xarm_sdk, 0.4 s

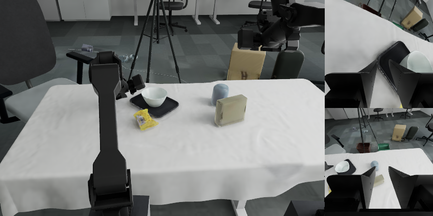R 498 -166 321, 77 8 -63, 6 -100 -6, 30. L 618 316 52, 63 -20 -75, 16 -91 38, 27. Camera -318 136 612, 83 2 -56, 3 -100 1
right.set_servo_cartesian([497.6, -165.7, 321.2, -174.5, -50.8, -1.0])
right.set_gripper_position(297)
left.set_servo_cartesian([618.4, 315.8, 51.8, 152.9, -32.9, 25.3])
left.set_gripper_position(267)

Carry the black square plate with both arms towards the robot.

right.set_servo_cartesian([579.3, -62.0, 235.9, -168.8, -51.2, -2.9])
right.set_gripper_position(299)
left.set_servo_cartesian([618.3, 315.8, 51.7, 152.9, -32.9, 25.3])
left.set_gripper_position(264)
